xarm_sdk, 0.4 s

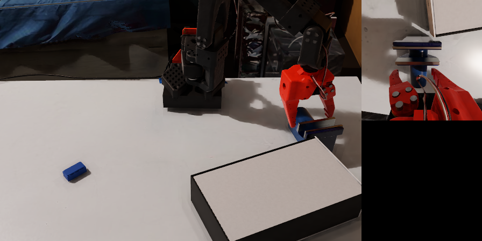R 82 174 37, 1 0 -100, 28 -96 0, 51. Camera 583 28 447, -77 -7 -64, -7 100 -2
arm.set_servo_cartesian([82.3, 174.4, 37.3, 179.9, -0.8, 16.4])
arm.set_gripper_position(381)

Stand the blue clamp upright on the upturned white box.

arm.set_servo_cartesian([82.7, 173.0, 27.2, 179.8, -0.7, 16.4])
arm.set_gripper_position(379)
